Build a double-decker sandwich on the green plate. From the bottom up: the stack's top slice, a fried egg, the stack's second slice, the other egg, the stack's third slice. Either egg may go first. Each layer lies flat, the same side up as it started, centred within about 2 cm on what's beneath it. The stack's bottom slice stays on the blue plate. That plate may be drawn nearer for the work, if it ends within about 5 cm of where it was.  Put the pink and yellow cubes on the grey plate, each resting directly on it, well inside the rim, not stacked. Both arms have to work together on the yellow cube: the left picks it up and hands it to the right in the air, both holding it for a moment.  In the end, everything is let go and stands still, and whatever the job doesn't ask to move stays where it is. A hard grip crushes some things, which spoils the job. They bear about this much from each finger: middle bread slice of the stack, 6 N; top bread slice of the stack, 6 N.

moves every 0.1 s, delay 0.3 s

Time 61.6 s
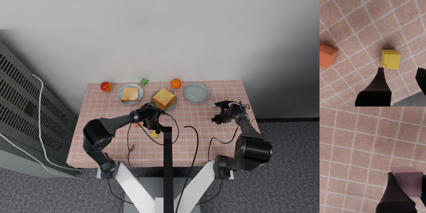C558 R583726361494597525597500523031 L487725346507600501586494449053

R497499507499500500500 L500506501500501502500
R495499514498499501500 L500511502500502503500
R490499527 L500519502499502504500
R486501535496499501500 L501524503499503505500
R485502534496500500500 L502523503500503504500
R485502535496500500500 L503520503501502502500
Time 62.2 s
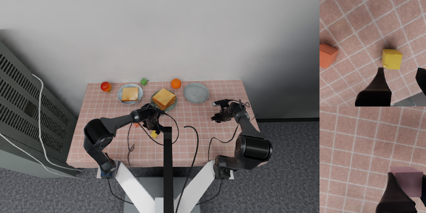C558 R583724364494597525597500523031 L486727345505600499586496449053

R484503536497501500500 L503517503
R483503539497501500500 L503517503
R487504526 L504512503
R487504526498502500500 L504509503
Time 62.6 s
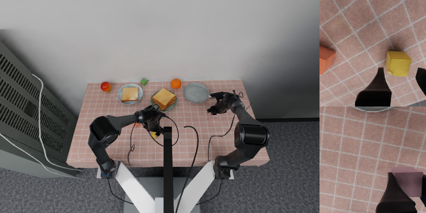C558 R578724377493597522597501523031 L485734345500600497585499448053

R485503530 L503508502
R483503537499503499500 L503508502
R487503526 L503506502
R487504526500503500500 L503504502
